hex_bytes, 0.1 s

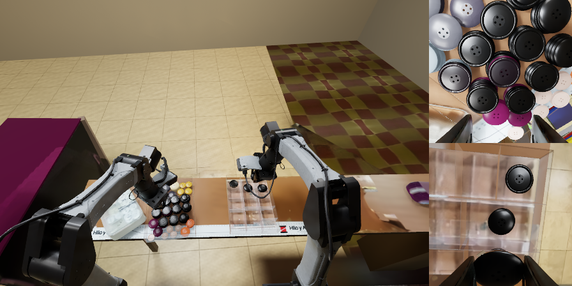R 164 694 429, -27 96 4, -12 -8 99, 35. L -194 715 331, 13 99 1, 81 -9 -58, 42. Camera 815, 1 76 65, 100 -1 0

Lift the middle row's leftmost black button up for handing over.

79981085183E785838AB27F57E78307FE80080D93B
